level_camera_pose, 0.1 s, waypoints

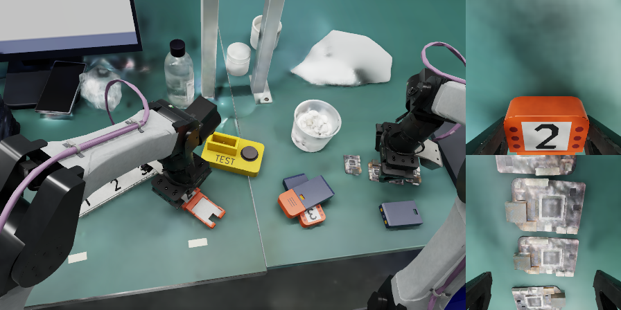R 397 670 395, 1 100 4, -11 4 -99, 75. L -45 688 310, 8 100 -3, 60 -2 80, 53. Camera 707, 7 86 51, 100 -8 0
R599668349501600504489504401075 L489672328508600497560498580053

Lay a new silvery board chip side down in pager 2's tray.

R599667349501600505489505401075 L488672327507600497560498580012
